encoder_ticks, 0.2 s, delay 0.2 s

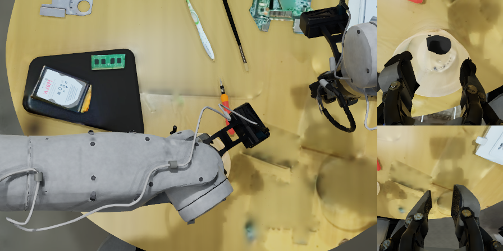R joints 13 -44 -24 -89 14 30 67, 437 -256 131, 0 0 -100, 19 -98 0, 28. L joints 2 -81 22 -95 -2 30 -51, 316 -48 73, 9 -16 -98, -83 -56 1, 61. Camera 292 -8 851, 12 0 -99, 0 -100 0
2192,1551,1772,1030,2203,2392,2811,28,2065,1130,2294,966,2022,2387,1467,61

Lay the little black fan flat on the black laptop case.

2192,1551,1772,1030,2203,2392,2811,29,2109,1119,2317,1013,2039,2362,1502,63
